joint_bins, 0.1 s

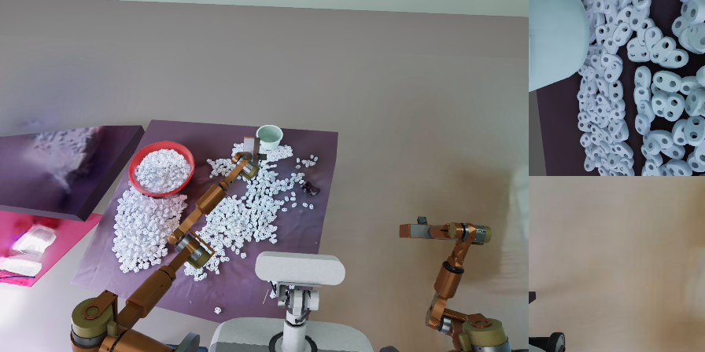R joints 157 -68 -63 -116 15 125 -3, 427 -465 163, 29 -1 -96, -1 -100 0, 84. L joints -13 92 -64 -40 -10 59 56, 767 123 85, 54 -22 -81, -83 2 -56, 84. Camera 6 54 1358, 46 3 -89, 6 -100 0

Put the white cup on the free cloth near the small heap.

128 128 128 128 128 128 128 254 124 129 133 137 128 119 135 254
